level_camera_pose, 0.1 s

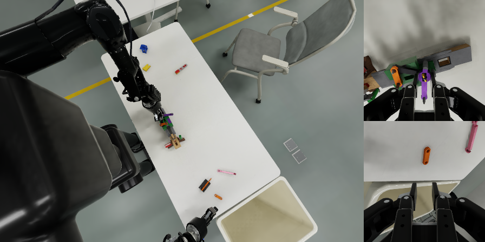R 152 766 -257, 67 70 23, 31 -55 78, 25. L -110 763 219, 21 97 -12, -13 15 98, 24. Camera 846, 0 97 23, 100 0 0
R538691186567570523531445578025 L473691305521597488487515598024

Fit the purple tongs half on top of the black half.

R538691186567570523531445578026 L473691305522596486500515599012
